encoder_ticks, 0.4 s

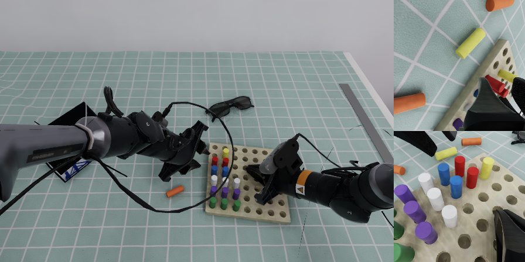R joints 16 109 -28 -37 -46 10, 331 -114 25, 58 60 -55, 71 -70 -1, 0. L joints -36 107 -61 -52 19 -26, 349 12 58, 33 -52 -79, 54 -58 61, 30. Camera 25 32 554, 63 -2 -78, -2 -100 2
2226,3284,1731,1633,1519,2160,0,1642,3263,1353,1452,2262,1747,30

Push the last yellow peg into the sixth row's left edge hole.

2225,3282,1725,1619,1541,2172,0,1583,3211,1449,1457,2085,1918,31
